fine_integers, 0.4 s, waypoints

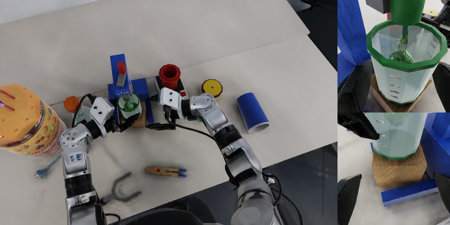R 364 -61 52, 36 85 -37, 92 -40 -2, 81. L 382 -7 91, 36 -90 -24, -93 -37 1, 60. Camera 90 -20 680, 37 -14 -92, -35 -94 0
36388,-6110,5167,-18337,-11860,-12196,8054,38236,-706,9059,16903,-11439,13184,5983

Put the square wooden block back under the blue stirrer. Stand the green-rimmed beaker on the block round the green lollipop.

35465,-8802,5755,-22438,-8572,-15287,7232,38376,-700,8486,17004,-11428,13238,4916
